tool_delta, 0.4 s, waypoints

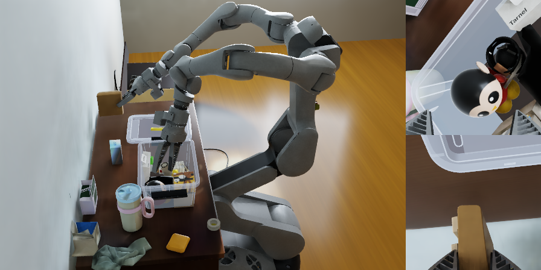R -393 1131 1930, -76 65 3, -5 -2 -100, 30. L -149 1089 1370, -28 89 -37, 56 46 69, 82. Camera 1242, 0 56 83, 100 0 0

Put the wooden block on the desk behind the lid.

R523491523500500498490 L508496493501502500501
